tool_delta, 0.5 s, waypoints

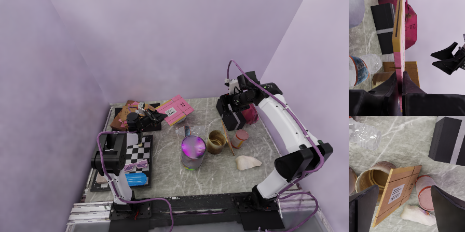R 274 570 482, -18 83 53, 93 -2 36, 71. L -76 645 522, 76 1 65, 14 -98 -15, 5. Camera 826, -2 78 63, 100 3 0

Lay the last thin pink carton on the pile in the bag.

R470685529487502507499 L625474397527563475495
